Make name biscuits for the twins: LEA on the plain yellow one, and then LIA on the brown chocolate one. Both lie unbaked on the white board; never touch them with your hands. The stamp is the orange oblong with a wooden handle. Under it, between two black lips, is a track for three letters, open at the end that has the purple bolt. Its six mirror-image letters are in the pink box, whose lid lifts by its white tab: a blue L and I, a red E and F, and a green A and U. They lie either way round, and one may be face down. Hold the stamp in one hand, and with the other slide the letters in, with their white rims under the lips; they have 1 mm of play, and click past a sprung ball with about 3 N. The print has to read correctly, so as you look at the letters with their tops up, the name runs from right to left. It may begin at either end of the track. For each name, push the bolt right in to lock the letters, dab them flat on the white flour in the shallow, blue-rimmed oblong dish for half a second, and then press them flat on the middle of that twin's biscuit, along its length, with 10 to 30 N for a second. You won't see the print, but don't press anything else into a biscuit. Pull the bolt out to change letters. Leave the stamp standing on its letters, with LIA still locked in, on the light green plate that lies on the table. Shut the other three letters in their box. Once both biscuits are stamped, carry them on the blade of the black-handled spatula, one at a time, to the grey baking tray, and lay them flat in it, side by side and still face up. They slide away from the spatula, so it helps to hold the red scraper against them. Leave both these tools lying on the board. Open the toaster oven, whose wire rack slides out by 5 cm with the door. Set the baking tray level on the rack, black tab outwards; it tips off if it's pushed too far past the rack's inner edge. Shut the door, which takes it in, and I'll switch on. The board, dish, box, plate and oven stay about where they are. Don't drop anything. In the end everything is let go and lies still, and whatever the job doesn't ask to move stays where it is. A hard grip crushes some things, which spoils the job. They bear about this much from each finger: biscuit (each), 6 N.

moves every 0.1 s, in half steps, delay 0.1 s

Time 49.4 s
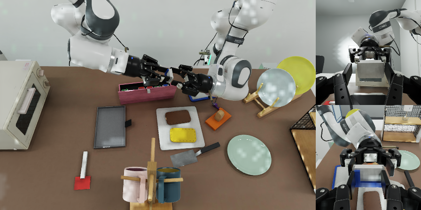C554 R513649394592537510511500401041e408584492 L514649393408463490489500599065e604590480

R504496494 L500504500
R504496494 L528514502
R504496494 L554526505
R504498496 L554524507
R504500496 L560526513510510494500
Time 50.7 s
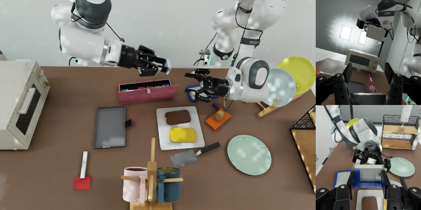C554 R509634395594534509511498401041e407583498 L529659393402481498504469595065e608590481

R462440523504500510490 L514512504522520480500
R472468518504500510490 L518512502524522478500
R482494512504500508490 L518516502528524476500
R488508508504498508490 L522520500534526473500
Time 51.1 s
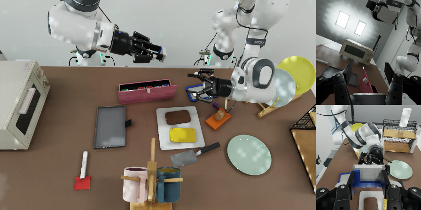C554 R506625396593534509510497401041e406582504 L531661394401489504509456590065e608590481

R490512508506498508490 L524522498536526471500
R490512506506498508490 L526526496537522469500
R490512506506500506490 L526530494537518467500
R492508502504500506490 L524532492537514465500
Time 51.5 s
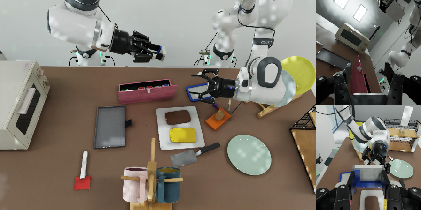C554 R505625397593536510511498401041e406582504 L535664395401504514509436577065e609590481

R494506502 L524534492535512463500
R498502502 L524532494535512461500
L524532494535512461500
L524530496535512461500
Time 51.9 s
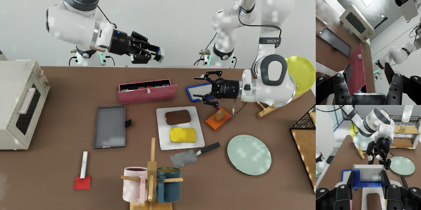C554 R504626397592537510511500401041e406582504 L539667394403516520500423564065e609590481

L522532496535512461500
L522532494533510461500
L518532492531510464500
L516530492524508470500
